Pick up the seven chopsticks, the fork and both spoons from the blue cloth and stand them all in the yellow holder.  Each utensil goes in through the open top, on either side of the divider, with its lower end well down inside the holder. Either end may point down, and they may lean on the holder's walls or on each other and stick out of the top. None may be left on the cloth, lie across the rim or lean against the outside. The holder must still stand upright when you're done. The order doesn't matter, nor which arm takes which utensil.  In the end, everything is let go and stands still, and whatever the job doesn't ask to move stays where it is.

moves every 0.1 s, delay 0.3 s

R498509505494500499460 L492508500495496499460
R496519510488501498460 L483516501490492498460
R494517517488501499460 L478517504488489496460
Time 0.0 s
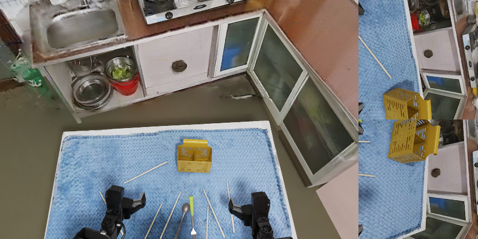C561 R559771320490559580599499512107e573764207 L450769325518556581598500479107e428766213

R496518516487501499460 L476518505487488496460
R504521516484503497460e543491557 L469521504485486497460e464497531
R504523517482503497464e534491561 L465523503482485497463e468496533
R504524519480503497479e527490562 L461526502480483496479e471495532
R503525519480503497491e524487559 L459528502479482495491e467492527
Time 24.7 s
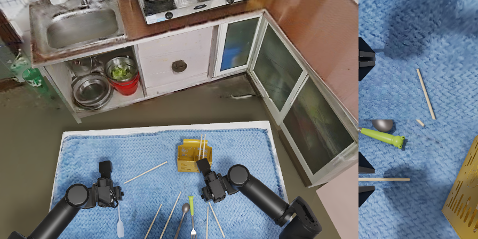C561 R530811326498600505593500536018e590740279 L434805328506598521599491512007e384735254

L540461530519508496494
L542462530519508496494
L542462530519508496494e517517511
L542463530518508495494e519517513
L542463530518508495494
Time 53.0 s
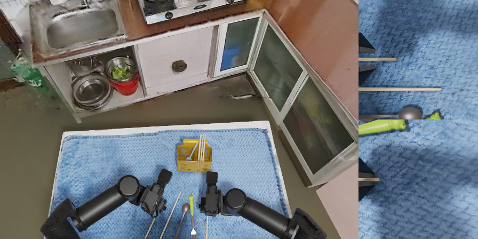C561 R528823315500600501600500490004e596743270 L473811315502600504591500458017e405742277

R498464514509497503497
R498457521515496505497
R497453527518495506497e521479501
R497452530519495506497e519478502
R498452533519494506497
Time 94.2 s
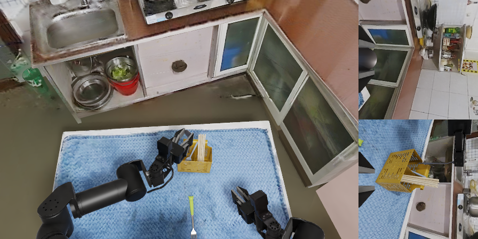C561 R550766322460550577589500546018e632698233 L506756375554516583584491447033e405730286

L500538494500499499490
L500535495501500500490
L501538494501500500490
L500526496
L502521495
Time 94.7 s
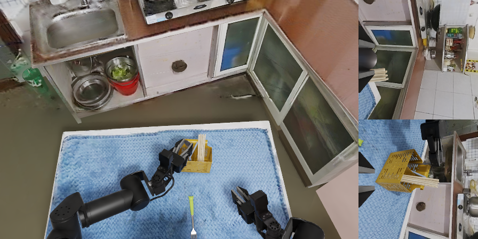C561 R550766322460550577589500546018e632698233 L506773373554513583584492446033e409740282

L501518497502500500490
L502516497501500501515
L501509497499500501515
L501501499500501500514
L501500500500500500505
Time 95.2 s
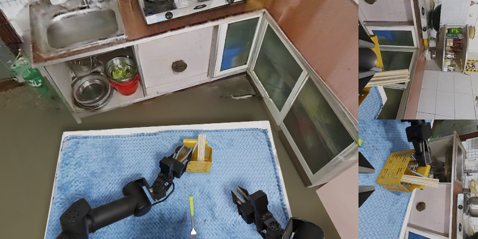C561 R550766322460550577589500546018e632698233 L506784371554512584584493447033e413745280

hold
hold
hold
hold
L498497491493498502500
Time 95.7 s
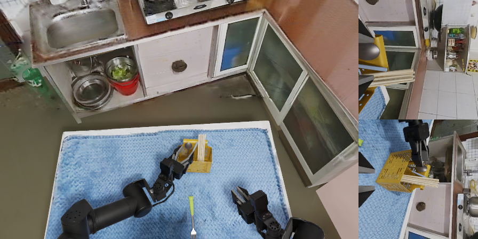C561 R550766322460550577589500546018e632698233 L506784371554512584584493447047e413745280

L495495482487496504500
L496493476485496504500e479489494
L499498474484495504500e486493495
L501502474484494503483
L502505475484495504483
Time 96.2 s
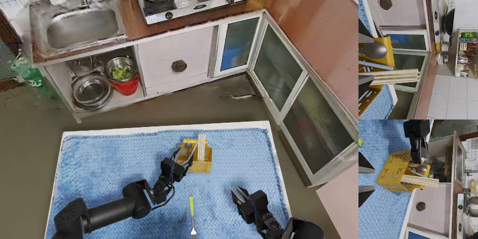C561 R550766322460550577589500546018e632698233 L505784365548529583587490452047e409742280

L502506477484495504488
L503507478484495504500
L505508477484495504500
L506508478484494504500
L506509479484494504500
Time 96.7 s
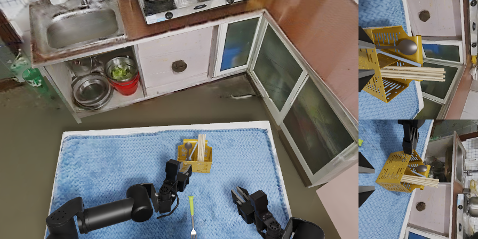C561 R550766322460550577589500546018e632698233 L504789351535557574593486466031e407740280

L506510479484495503500e515509503
L505511480484495504500e516510502
L505514479483494504500
L506514479483494504500
L505515479484494504500
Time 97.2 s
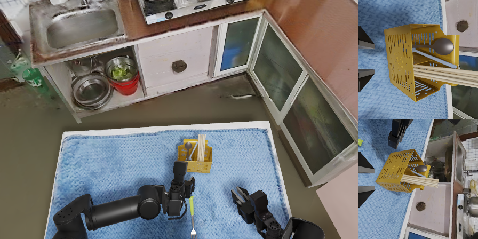C561 R550766322460550577589500546018e632698233 L506795339522580556597487481031e413742282

L506516479484494504500
L506516479483494504500
L504509489490496502500
L503508491492497502500
L502511488489496503500e508493510
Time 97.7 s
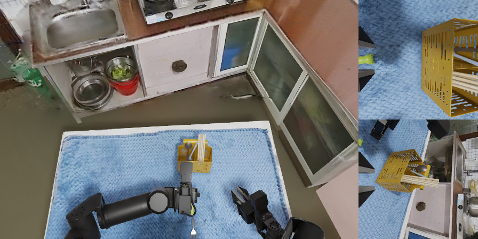C561 R550766322460550577589500546018e632698233 L508803327509595531600492494031e422745284

L503511488489496503500e509491512
L500505496496498503500
L501505496496498502500
L501506495495498501500
L501506495495498501500e503489511
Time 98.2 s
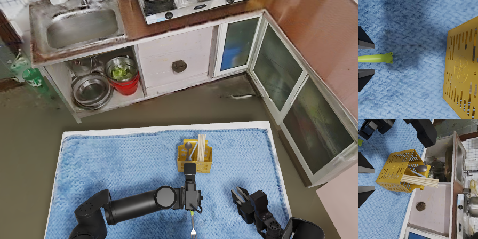C561 R550766322460550577589500546018e632698233 L509807323504598517600496500031e427744287

L500506495495498502500e502486513
L498504499497499503500
L500505498497499502500
L500505497496498501500
L500504497497499501500e502488510
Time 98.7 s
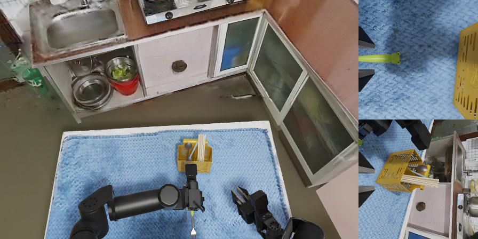C561 R550766322460550577589500546018e632698233 L510809320501600509600499503031e429741291

L500502499e500487510
L498499503
hold
hold
hold
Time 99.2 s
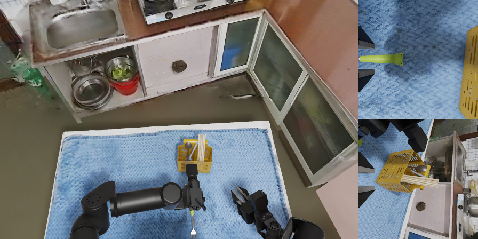C561 R550766322460550577589500546018e632698233 L510811319499600505600500505031e431739293

L499514503497499500500
L499528506495499499500
L498529506496499500500
L498524503
L499516500e506497504
L498511499e504495504
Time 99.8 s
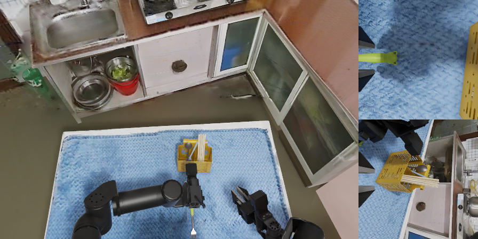C561 R550766322460550577589500546018e632698233 L510818321500600501600500506031e433739293

L498505501
L500502500
L500501500499500500469
L500501500499500500469
L500500501500500500481
